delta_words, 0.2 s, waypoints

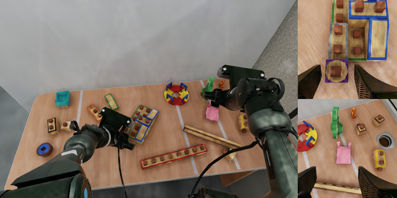R 252 459 330, 13 85 51, 97 0 -24, 59. L -108 608 278, 23 87 44, 89 -1 -45, 47. Camera 657, 0 80 60, 100 0 0

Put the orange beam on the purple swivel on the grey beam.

R right 0 open 1 L up 1 away 1 tipaway 0 open 2
